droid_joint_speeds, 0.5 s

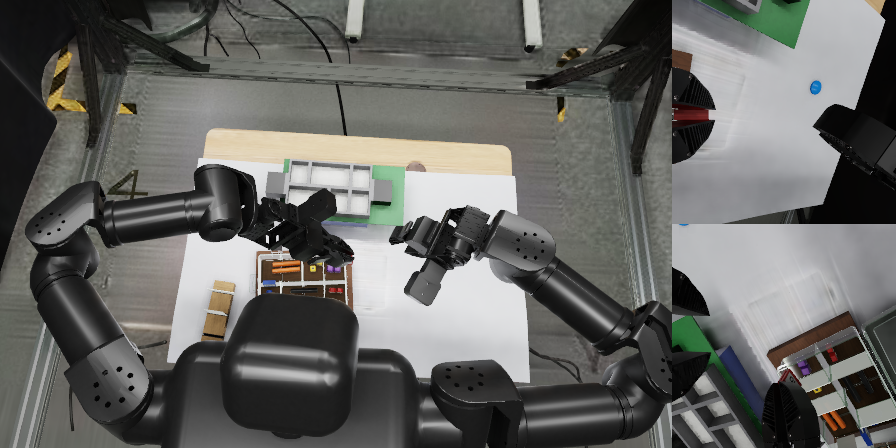R joints -45 -80 49 -135 16 -14 67, 341 -185 179, 21 32 -93, 37 85 37, 30. L joints -78 43 -91 -119 83 43 -8, 320 -69 127, -10 -72 -69, -95 -14 27, 8. Camera 11 -47 1252, 32 0 -95, 5 -100 1

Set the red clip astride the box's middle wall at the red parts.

[0.01, -0.03, -0.02, 0.26, -0.42, 0.05, 0.03, 0.71, 0.11, 0.23, -0.20, -0.45, -0.57, -0.12, 0.32, 1.00]
